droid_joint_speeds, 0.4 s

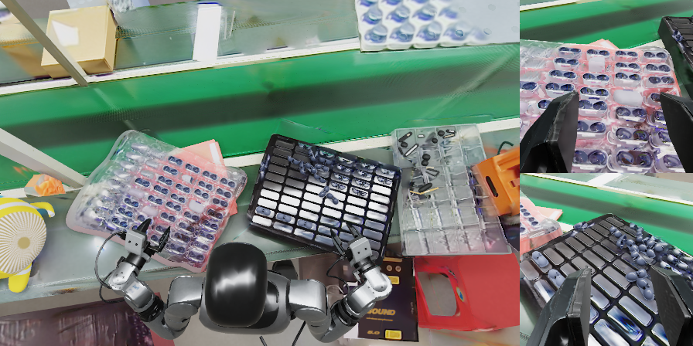R joints 15 -13 -66 -45 20 42 81, 176 -250 223, 85 45 -28, 48 -87 7, 41. L joints 18 19 70 -48 -20 55 -72, 174 266 194, 88 -32 -34, -32 -95 6, 59. Camera 42 -28 1139, 30 1 -95, 3 -100 0

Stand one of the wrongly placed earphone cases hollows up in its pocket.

[-0.13, -0.44, 1.29, -0.42, -0.76, -0.83, -0.41, 0.50, -0.51, 0.90, -0.91, -0.10, -1.73, 1.36, 2.72, 0.28]
